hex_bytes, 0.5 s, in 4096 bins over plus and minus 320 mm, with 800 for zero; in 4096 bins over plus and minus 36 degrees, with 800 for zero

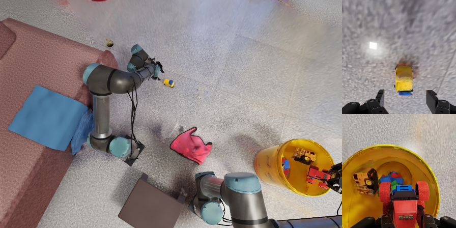R 743 894 -48, -1 100 -1, -49 -1 -87, 38. L -79 1281 704, 54 82 -22, 38 0 92, 69. Camera 1386, 0 96 29, 100 0 0

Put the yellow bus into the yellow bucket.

7FB800967800800800FF581980A87780B7FF80933B
